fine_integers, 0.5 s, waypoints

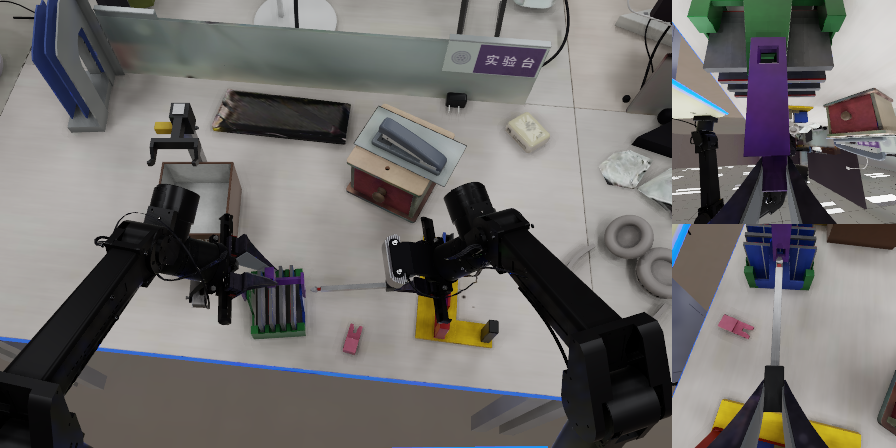R 324 -104 77, -3 62 -78, 100 6 0, 17. L 314 104 144, 3 -76 -64, 100 5 -1, 20. Camera 1 0 953, 44 0 -90, -1 -100 -1
32390,-10431,7722,-17728,-18773,-6256,1675,31438,10392,14353,16539,17431,-7754,1985

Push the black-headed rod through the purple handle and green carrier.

32389,-10429,7717,-17727,-18770,-6254,0,31179,10379,14336,16579,17419,-7876,0
